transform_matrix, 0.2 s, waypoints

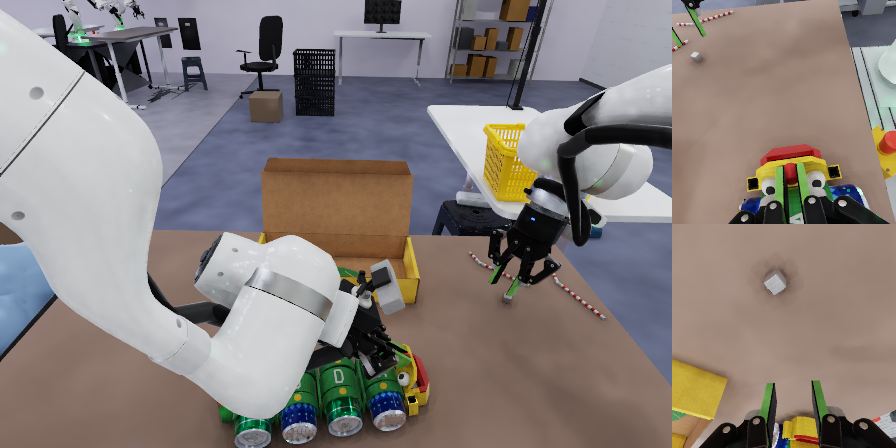R 459 -324 98, -18 30 -94, -81 -59 -3, 37. L 284 -96 93, 12 -74 -66, -99 -16 0, 14. Camera -113 2 595, 84 1 -54, 2 -100 1
right matrix: 0.563 -0.806 -0.180 0.459 -0.749 -0.590 0.300 -0.324 -0.349 -0.034 -0.937 0.098; gripper: 0.037
left matrix: 0.105 -0.987 0.119 0.284 -0.651 -0.158 -0.743 -0.096 0.752 0.001 -0.659 0.093; gripper: 0.014

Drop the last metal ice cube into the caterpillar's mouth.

right matrix: 0.644 -0.734 -0.218 0.500 -0.694 -0.680 0.238 -0.363 -0.322 -0.002 -0.947 0.088; gripper: 0.036
left matrix: 0.109 -0.988 0.114 0.284 -0.657 -0.157 -0.737 -0.096 0.746 0.006 -0.666 0.093; gripper: 0.000
